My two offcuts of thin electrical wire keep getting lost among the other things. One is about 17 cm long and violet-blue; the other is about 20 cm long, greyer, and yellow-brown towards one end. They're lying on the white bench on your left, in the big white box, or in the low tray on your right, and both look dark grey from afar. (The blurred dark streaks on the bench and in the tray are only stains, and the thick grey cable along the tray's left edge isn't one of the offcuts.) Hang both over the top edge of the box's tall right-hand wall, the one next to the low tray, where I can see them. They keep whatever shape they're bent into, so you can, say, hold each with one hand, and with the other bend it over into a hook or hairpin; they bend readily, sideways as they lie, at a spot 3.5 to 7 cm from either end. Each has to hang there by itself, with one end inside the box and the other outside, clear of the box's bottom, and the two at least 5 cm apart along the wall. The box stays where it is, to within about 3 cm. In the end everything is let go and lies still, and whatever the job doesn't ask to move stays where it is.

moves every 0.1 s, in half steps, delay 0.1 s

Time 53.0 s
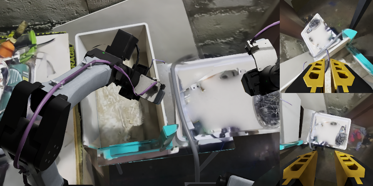C570 R581680326499595532595491531035 L514702327564577494455530416008

L516466500500498486492
L514466502500498486492
L514466502500498486492
L514464502500498486492
L514466502502498486492
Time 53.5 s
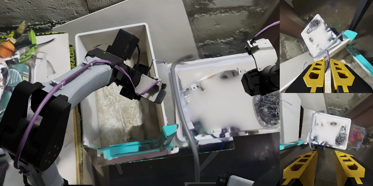C570 R581680326499595532595491531035 L515701327565576493456529415008

L512470503503498488492
L507476505505500493492
L504490502
L501500504
L501502504
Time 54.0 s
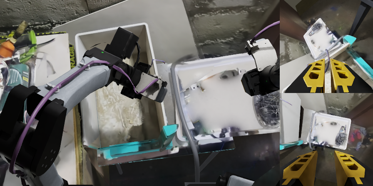C570 R581680326499595532595491531035 L516697326568573493458531415008

L501502504
hold
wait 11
L502510500
L504518501
L508532499
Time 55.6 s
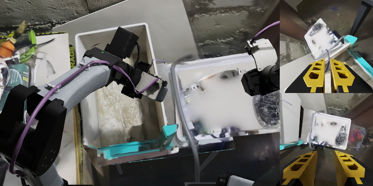C570 R581680326499595532595491531035 L517697327569572495458533415008

L512550498
L504566497
L495578493491496505492
L489568491489496505492
L485560494491496505492
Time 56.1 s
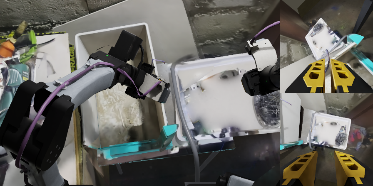C570 R581680326499595532595491531035 L519701328570572495457536417008

L484552496493496505492
L481554494491496505492
L481554490491498505492
L479552489491498505492
L479550491491498505492
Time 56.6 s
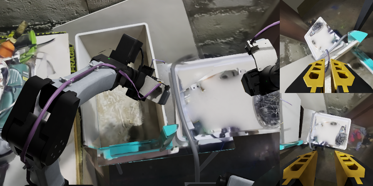C570 R581680326499595532595491531035 L519706328570572495457536417008

L477550491491496505492
L477550491491498505492
L479544487491498505492
L481538488491498505492
L481534488492498503528
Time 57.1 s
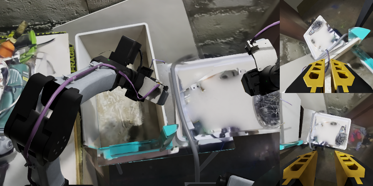C570 R581680326499595532595491531035 L519708329570572496458536417008

L481534488491498505528
L482534486491498505521
L486530486492500503500
L491518491
L496506498
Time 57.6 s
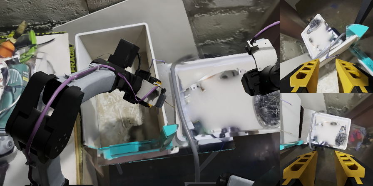C570 R581680326499595532595491531035 L517712327568573494458532415035

hold
hold
hold
hold
hold
L498490500
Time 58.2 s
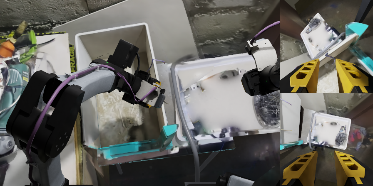C570 R581680326499595532595491531035 L516713327568573494458532415035

L492482499
L482460500502500502500
L474438499
L467416494511498507500
L462398495519496508500
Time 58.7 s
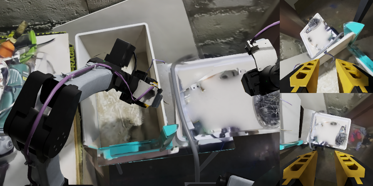C570 R581680326499595532595491531035 L514711327568573493458531415035

L461402489526496515500
L454422482527492524500
L451448476524492529500
L451460476522490531500
L462470481519492527500
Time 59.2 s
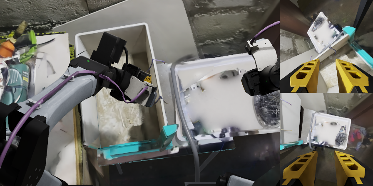C570 R581680326499595532595491531035 L508695326564577507458543420035

L470476484515494522500
L477484489510496515500
L483490492506496513500
L487490492505498509500
L491488493505498509500
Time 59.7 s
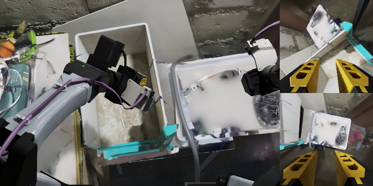C570 R581680326499595532595491531035 L504693325557581513457543421035

L493488493505498507500
L493486493505498507500
L495486495505498505500
L494492497
L496498498
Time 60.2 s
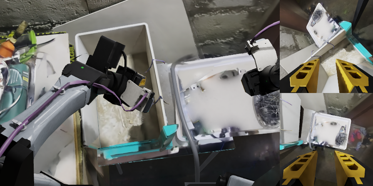C570 R581680326499595532595491531035 L503691324555582515456544422035

hold
hold
hold
hold
hold
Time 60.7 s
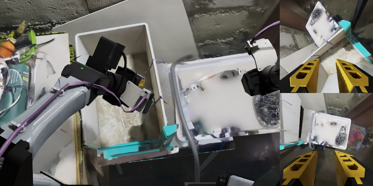C570 R581680326499595532595491531035 L503691324554583515456544422035

hold
hold
hold
hold
hold
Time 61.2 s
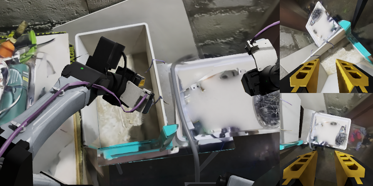C570 R581680326499595532595491531035 L503691324554583515456544422035

hold
hold
hold
hold
hold
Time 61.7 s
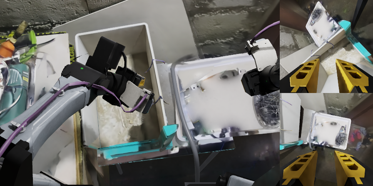C570 R581680326499595532595491531035 L503691324554583515456544422035

done
